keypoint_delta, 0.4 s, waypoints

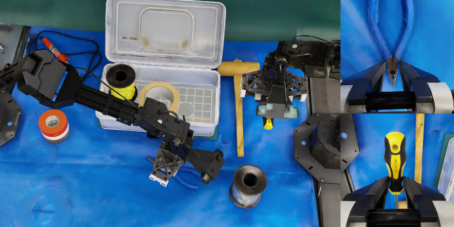R 241 1065 674, 0 100 1, -100 0 9, 18. L -7 1184 563, -13 99 8, -45 1 -89, 15. Camera 1200, 0 85 52, 100 0 0

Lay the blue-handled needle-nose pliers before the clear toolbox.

R500501500481499503518499499 L490483498507500515496500486
